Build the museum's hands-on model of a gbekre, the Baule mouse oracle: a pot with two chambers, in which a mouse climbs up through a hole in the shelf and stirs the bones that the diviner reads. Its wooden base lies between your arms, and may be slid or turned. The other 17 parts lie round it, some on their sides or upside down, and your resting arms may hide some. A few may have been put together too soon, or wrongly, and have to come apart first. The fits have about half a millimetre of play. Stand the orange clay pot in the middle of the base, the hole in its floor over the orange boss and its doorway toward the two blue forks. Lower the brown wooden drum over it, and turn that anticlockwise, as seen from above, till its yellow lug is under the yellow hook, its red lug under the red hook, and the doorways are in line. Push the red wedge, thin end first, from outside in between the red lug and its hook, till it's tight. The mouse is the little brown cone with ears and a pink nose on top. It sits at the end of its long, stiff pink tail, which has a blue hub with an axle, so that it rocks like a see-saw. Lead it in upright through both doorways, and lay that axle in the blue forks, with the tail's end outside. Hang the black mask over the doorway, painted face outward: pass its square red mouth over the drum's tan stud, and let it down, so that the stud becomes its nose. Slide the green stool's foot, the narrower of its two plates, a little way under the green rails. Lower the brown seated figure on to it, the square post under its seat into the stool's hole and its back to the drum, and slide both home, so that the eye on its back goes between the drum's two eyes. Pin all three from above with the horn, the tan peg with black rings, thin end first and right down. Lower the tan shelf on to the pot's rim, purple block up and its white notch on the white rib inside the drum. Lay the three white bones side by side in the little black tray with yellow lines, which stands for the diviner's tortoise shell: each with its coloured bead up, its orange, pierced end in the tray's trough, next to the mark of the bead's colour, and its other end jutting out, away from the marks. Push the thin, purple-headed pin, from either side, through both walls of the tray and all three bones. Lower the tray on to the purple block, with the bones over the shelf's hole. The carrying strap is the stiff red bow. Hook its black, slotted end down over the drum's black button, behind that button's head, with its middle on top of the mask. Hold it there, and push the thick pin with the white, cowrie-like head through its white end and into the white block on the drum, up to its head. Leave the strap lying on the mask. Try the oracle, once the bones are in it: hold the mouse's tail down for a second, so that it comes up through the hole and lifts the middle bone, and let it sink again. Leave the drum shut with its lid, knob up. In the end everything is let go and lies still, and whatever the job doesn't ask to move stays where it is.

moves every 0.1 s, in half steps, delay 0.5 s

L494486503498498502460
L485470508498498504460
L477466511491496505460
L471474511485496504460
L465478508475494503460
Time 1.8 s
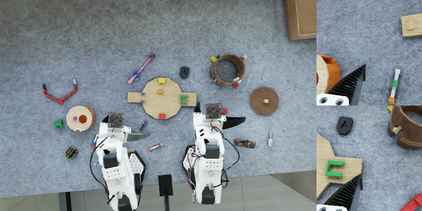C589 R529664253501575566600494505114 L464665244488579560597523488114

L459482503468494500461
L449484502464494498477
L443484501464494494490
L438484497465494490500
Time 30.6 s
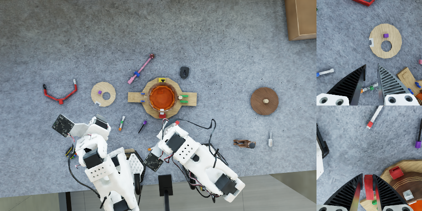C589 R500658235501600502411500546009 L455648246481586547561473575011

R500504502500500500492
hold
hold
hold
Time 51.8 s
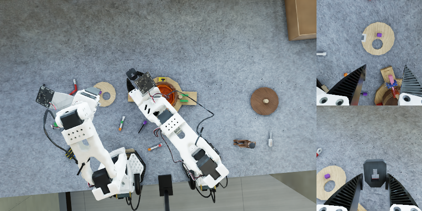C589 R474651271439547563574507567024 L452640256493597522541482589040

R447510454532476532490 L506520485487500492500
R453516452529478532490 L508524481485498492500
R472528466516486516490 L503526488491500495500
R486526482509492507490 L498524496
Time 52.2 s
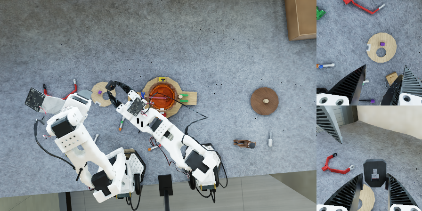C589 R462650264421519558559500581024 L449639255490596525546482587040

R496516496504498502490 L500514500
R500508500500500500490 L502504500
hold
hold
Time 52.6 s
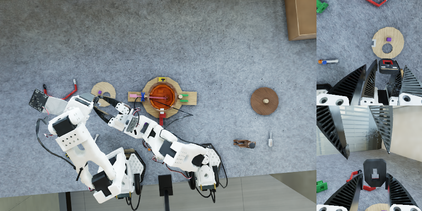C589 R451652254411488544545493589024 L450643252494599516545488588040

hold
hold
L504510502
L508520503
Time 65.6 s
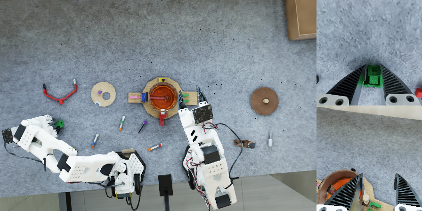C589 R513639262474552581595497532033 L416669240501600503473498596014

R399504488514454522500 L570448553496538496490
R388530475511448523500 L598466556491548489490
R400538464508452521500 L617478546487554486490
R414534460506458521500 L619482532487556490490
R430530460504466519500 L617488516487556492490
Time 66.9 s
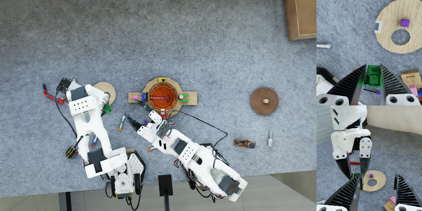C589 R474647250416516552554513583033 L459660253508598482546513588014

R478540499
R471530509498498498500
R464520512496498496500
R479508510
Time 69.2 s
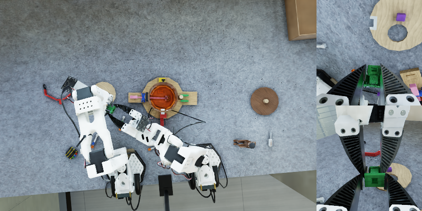C589 R461660250412515545547514587022 L460661253507598482547512587014

hold
L500500500500500500514
L500500500500500500511
L500500500500500500509
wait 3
L496498498
L493498495
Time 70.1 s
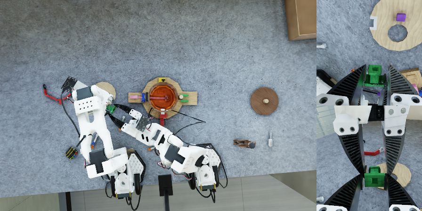C589 R462661250412516545547514587022 L460661253507598482547512587024

L494486499504500500500
L496474504508498503500
L498472504510500503500
L498476502508500503500
L489466507524516505500
L480456512539530511500
R494480513504502498490 L468452516552546522500
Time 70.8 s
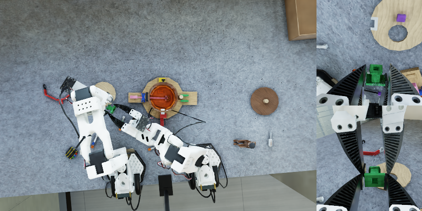C589 R462661250412516545547514587022 L459659253507598484548511587024

R487460525507506493490 L459454519556560535500
R496444538512508485490 L468474512541542531500
R509446545513512475490 L481496506525522523500
R523450547514512467490 L492504503511510509500
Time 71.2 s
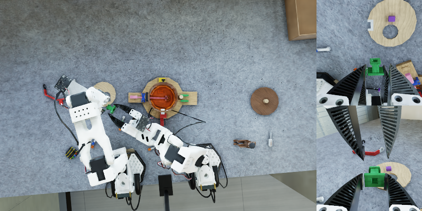C589 R462661250412516545547514587022 L457651255502600501557498582024

R529454546512510465490 L500500500
R541460547511510459490
R549462546511510455490
R559468543508508451490
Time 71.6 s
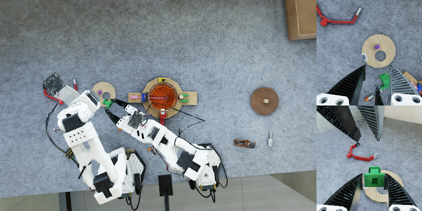C589 R461654256417527550552502585022 L451645258488593535582490556024

R566472540504506448490
R578482535495502441490
R585490530489498438490
R594496521479494437490
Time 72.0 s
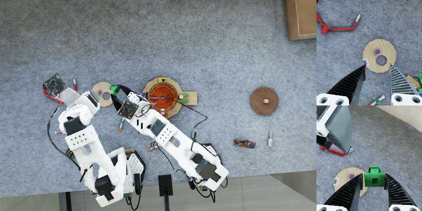C589 R470647266433548557554479581022 L451645258487592536583490556024

R604502510471490438490
R610518491458486443490
R616534473444482449490
R600550455442480463490
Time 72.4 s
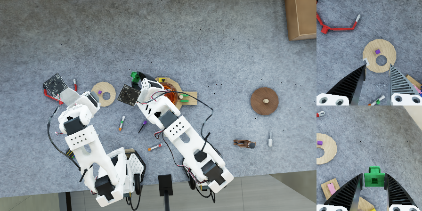C589 R483643272456570557543461581022 L451645258487592536583490556024

R583558441446482478490
R555574440461486489490
R532578449478492497490
R510564467490496499490
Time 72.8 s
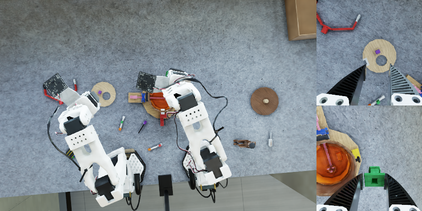C589 R509647270493596526514475596022 L451645258487592536583490556024

R496548483
R494522497
R500502500500500500490
hold
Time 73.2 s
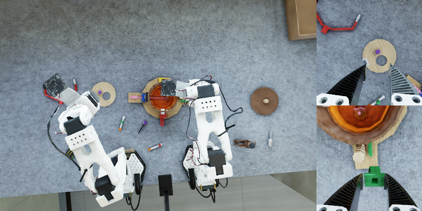C589 R521661260502600498502502600022 L451645258487592536583490556024

hold
hold
hold
R496500500
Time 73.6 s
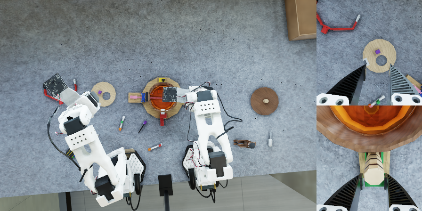C589 R521666258502600499502501600022 L451645258487592536583490556024

R494500499498498500490
R492504499
R488508499
R486504502502500500490
R483502506504500500490
R492502501
R500502496498500500490
hold
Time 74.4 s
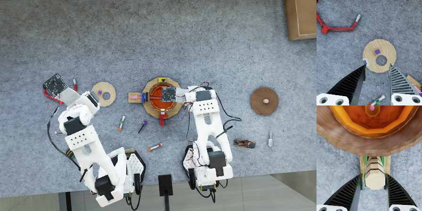C589 R520666258502600498502502600022 L451645258487592536583490556024

hold
hold
hold
R498502500500498500514
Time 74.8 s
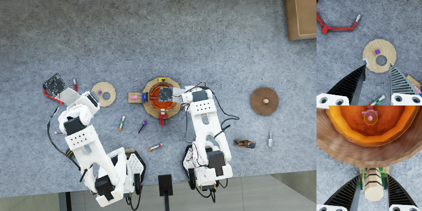C589 R519666259502600499503501600022 L451645258487592536583490556024

R498502500500498500509
R500500500500500500506
hold
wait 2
R500498498 L535488514502524502500
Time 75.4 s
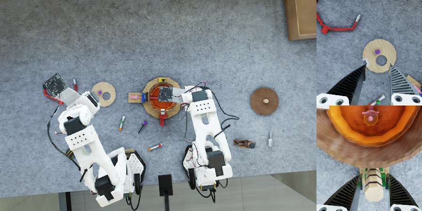C589 R518666259502600499502500600027 L451645258487592536583490556024

R498496498502502500500 L567478526503548506500
R510474501504510500500 L599482530511568509500
R522454503502516500500 L618492528517576510500
R559450499504542500500 L626500511517578508500
R591456493504566500500 L623506496515574506500
R604462474502576500500 L623510480515574506500
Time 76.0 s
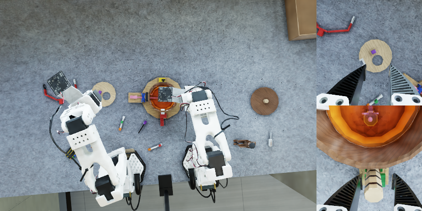C589 R518666259502600500502500600031 L455643260489591539588490547024

R601466462502578500500 L619514468516572504500
R593470444502582500500 L610518457514568502500
R586472434502582500500 L599524449514564502500
R570478420502584500500 L564530467510542501500
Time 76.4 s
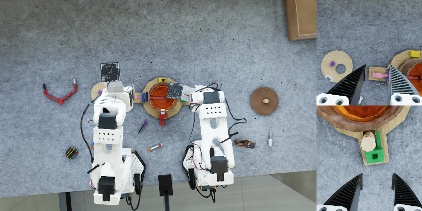C589 R529658257502600498529501596031 L482642264511586550599494488024

R559484406502586500500 L536536484502522502500
R541492406502582498500 L515520496500506500500
R525500408502578498500 L502506500
R513512443500548502500
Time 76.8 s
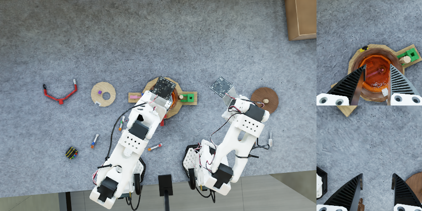C589 R547653248500600498571501570031 L503645257532581549584499446024

R505526476497522510500
R503516494497506506500
R500502498500500502500
hold
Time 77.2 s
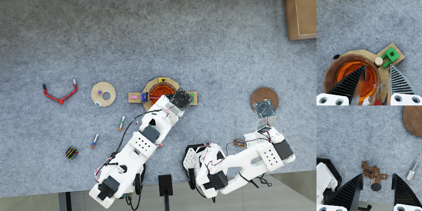C589 R559650227502600500599498511031 L509648254539579547576501435024

hold
hold
hold
R498514498 L506510501
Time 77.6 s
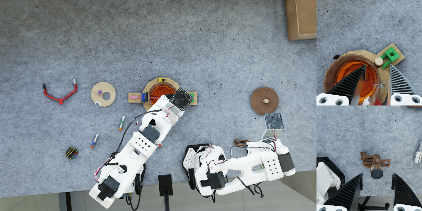C589 R559652224499600500600501503031 L509648254539579547576501435024

R498528498 L510518503498500500500
R500532498500498500500 L511518505
R502526498 L510518503
R508514499500500498500 L513512495496502500500
R514504500 L513506489
R508500499500500500475 L507500495498500498476
R500500500500500502475 L500494502502500498476
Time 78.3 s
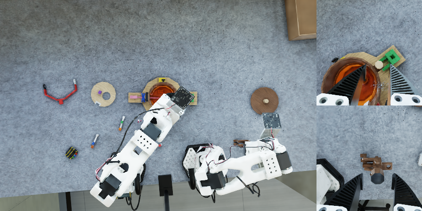C589 R559657224499600499600501503031 L511650256540579547576501435024

R498500500500500502485 L500496500502500498487
R500500500500500500490 L500496500500498498492
R502500500500500500490 L500498500500498498492
R502500500500500500490 L500500500500500500492
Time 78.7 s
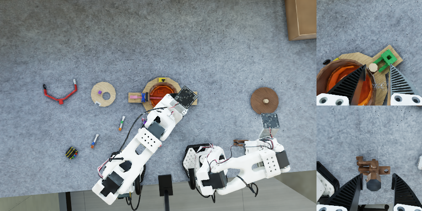C589 R560658224500600500600500503026 L512652255540580545575500434019

R498478518500474500490 L502486498
R496456536500446498490 L504472498500500498492
R486460555500414498490 L502468500
R476474566500396500490 L502468500
R466484566500390500490 L502466500
R460486564500390500490 L502462500504500496492
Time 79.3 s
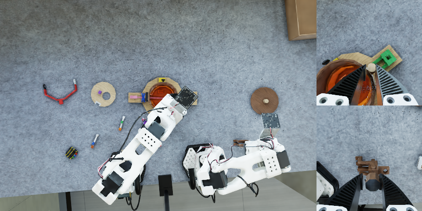C589 R561658224499600500600501506016 L512652255540580545575500434009

R453488559502390498490 L494462503504498498492
R449490556505390495490 L485464508504496500492
R444490550504392496490 L456478515500482502492
R438490545502390496490 L427492524498468504492
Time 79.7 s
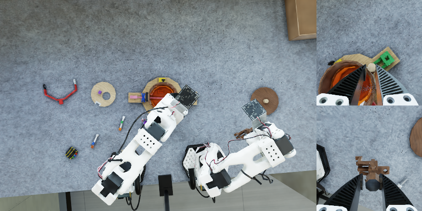C589 R556650238501600500570499572016 L512646255540580545575500434009

R433494538502390496490 L420496529502464500492
R428496532502390496490 L422500531504462500492
R425496523500390496490 L441496525506472499492
R423498517498392496490 L458496515504480500492
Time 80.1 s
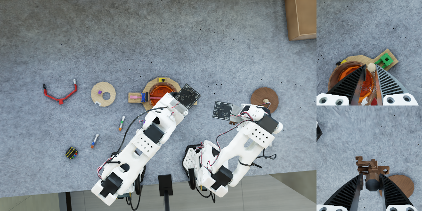C589 R547648248503600502506497600016 L510641256539580546577500436009

R424504509496398498490 L479498508502490500492
R427510502490402497490 L496498502
R454522499488438499490
R480532500488474499490
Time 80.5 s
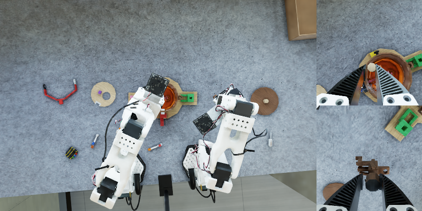C589 R533647256503600506431498572016 L495640261525580554590501456009

R496518502494494499490
R500504500498500500490
hold
hold
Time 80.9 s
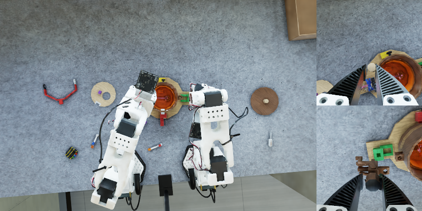C589 R518649258501600503401501510016 L492640263522580556592502462009

hold
hold
R498502498502498500490
R496504498502496500490
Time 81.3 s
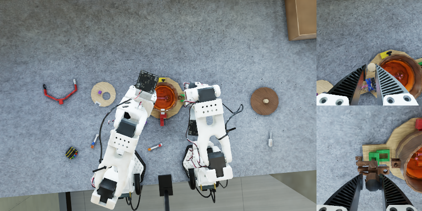C589 R517652258502600500400502504016 L492640263522579557592502462009

R498504498
R498504500
R498508500
R498510500498498500490
R500504500
R500498502500500500490
hold
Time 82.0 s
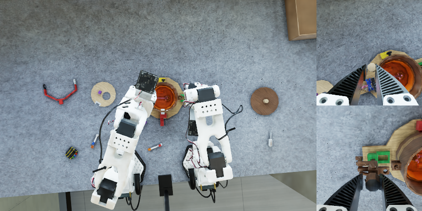C589 R516653258502600499400502503016 L492640263522579557592502462009

hold
hold
hold
R498502500
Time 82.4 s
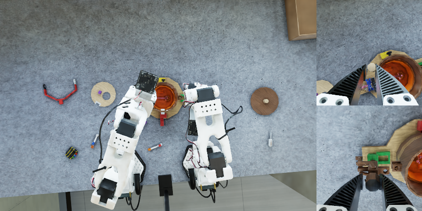C589 R516653258502600499400502503016 L492640263522579557592502462009

R496502500504498500490
R498510498
R498516498
R500516498
R498514498
R500508498
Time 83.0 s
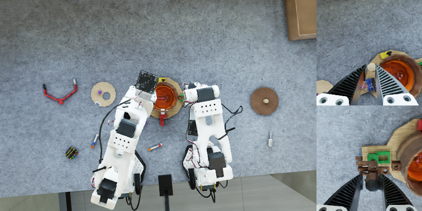C589 R516653258502600500400502503016 L492640263522579557592502462009

R502502500
hold
hold
hold
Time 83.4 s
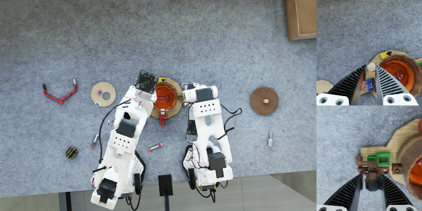C589 R516656258502600500400502503016 L492640263522579557592502462009

hold
R492502501
R484502502502502500490
R480502502
R478502501
R482502502
R482502502
R490502501
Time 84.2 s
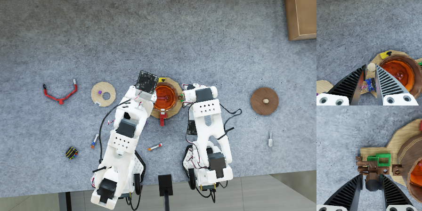C589 R516656258502600500400502503016 L492640263522579557592502462009

R498502498498498500490
hold
hold
hold
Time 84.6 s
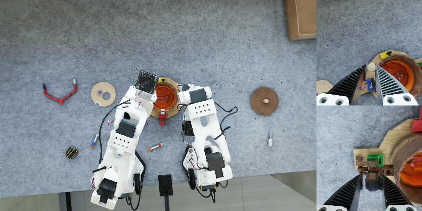C589 R513656258502600501400502504016 L492640263522579557592502462009

hold
R498502500498500500514
R498502500498500500507
hold
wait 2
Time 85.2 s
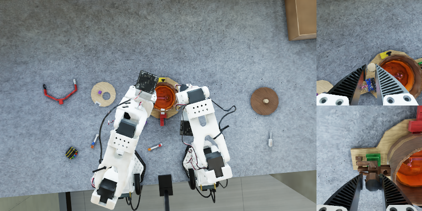C589 R512656258502600501400502503016 L492640263522579557592502462009

hold
R504494502502500500500
R510490503504500500500
R510474503
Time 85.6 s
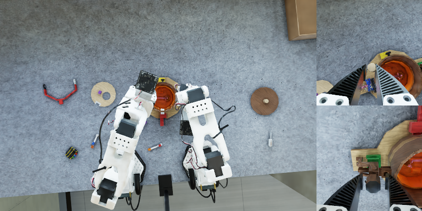C589 R512657258502600500400502503023 L492640263522579557592502462009

R506458501
R529448511512538503500
R556448521521574507500
R582472522515598506500 L515498496498504498492
R594498519505608505500 L527496491496510498492
R602512508497612506500 L542492489498518498492
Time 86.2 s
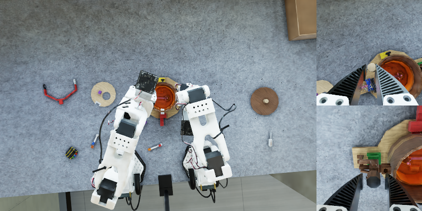C589 R512654258502600501400502502023 L492640263522579557592502462009

R603514498493612505500 L548488487498520498492
R603518482491612505500 L552498486498522498492
R602522472491612505500 L556504484500522496492
R596526457493612505500 L555510478498522496492
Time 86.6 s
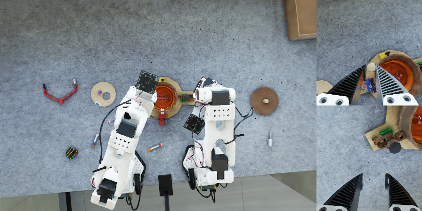C589 R528646262502600510421496561023 L494639262524579557591501459009

R591530446495610505500 L551512476498522498492
R585532431495610505500 L539534478496518502492
R580534423498612504500 L527554479492512503492
R571534414498612504500 L512546487494506503492
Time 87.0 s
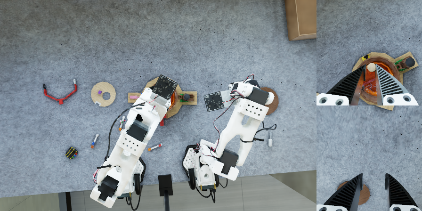C589 R546649260503600503481498598023 L502638260532579552585500447009

R561536408498610504500 L504528496
R549540405498606504500 L504518500
R537542404500600504500 L502516498
R520542434500564504500 L500508500500500500492
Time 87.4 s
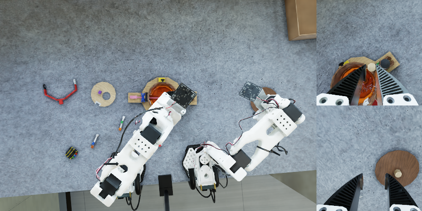C589 R568656246502600500567499574023 L512643255540579546577498436009

R506540466500532502500 L500500502502500498492
R499522488500512502500
R496504496500502502500
hold
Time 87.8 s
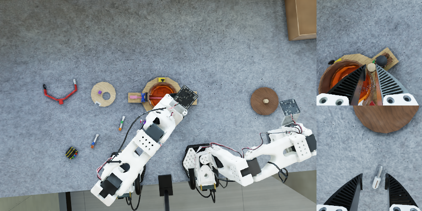C589 R579663227500600500600500506023 L512647255541579546576498435009

hold
hold
hold
L500506500
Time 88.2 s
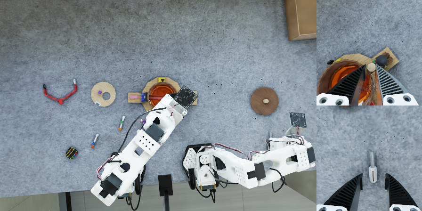C589 R580668224500600500600500493023 L512647255541579546576498435009

L498508498500502502492
L498506498502502502492
L498502498
L498508498
L500512502498500502492
L500506502
L500498500
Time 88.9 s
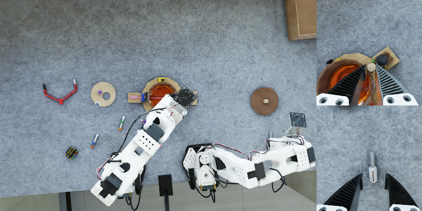C589 R580668224500600500600500493023 L512648255541579546576498435009

hold
hold
hold
hold
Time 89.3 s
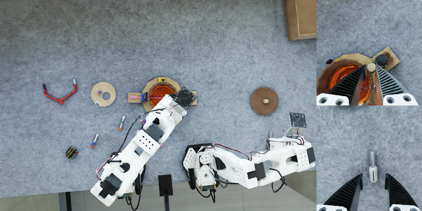C589 R580668223500600500600500493023 L512649255541578546576498435009

L500504500
L500512500498502502492
L500516500
L498518498
L498516498
L498516498
